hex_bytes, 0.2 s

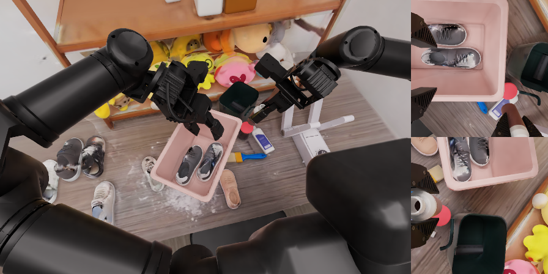R 180 569 388, -31 93 18, 57 3 82, 38. L 4 532 291, 24 97 1, 90 -22 -37, 62. Camera 781, 0 88 47, 100 0 0

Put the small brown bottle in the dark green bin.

9D29AD8808037F9802FFF8008008008008008006A6
